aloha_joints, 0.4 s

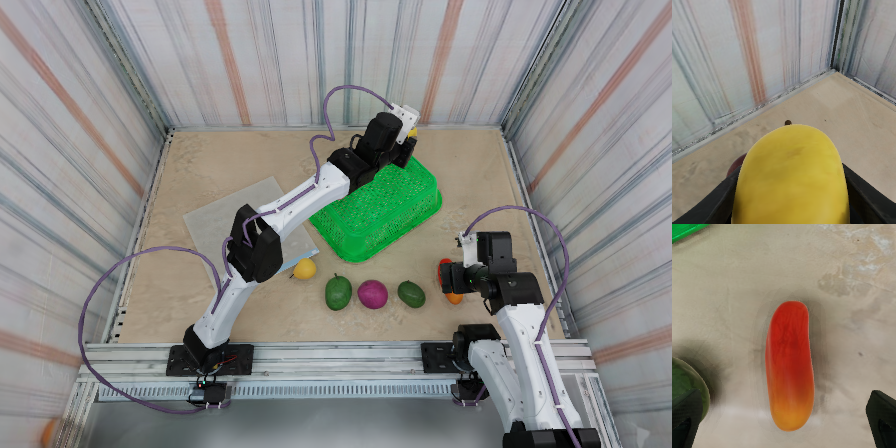R joints 2 37 35 -59 -2 -4, 175 -294 121, 49 4 -87, 12 -99 1, 86. L joints -47 134 129 -19 -10 -3, 479 -171 258, 74 -54 -39, -59 -80 -1, 46. Camera -165 3 956, 49 0 -87, -1 -100 0
[-0.825, 2.335, 2.259, -0.323, -0.178, -0.053, 0.48, 0.030, 0.644, 0.619, -1.033, -0.040, -0.078, 0.90]

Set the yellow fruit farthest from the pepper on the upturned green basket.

[-0.889, 2.456, 2.333, -0.358, -0.209, -0.066, 0.43, 0.030, 0.644, 0.619, -1.033, -0.040, -0.078, 0.89]
